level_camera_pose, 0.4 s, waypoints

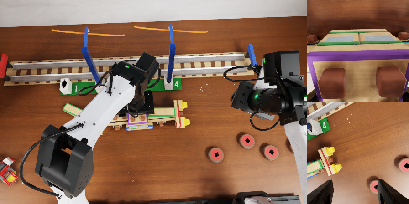R 238 642 262, -12 92 38, 92 25 -30, 48. L -55 785 283, 1 100 0, 100 -1 9, 63. Camera 899, 0 93 37, 100 0 0
R560660316488592538592525470048 L486696321501600500600499509063

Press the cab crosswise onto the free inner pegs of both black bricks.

R560660316488592538592524471048 L486696321501600500600499510082
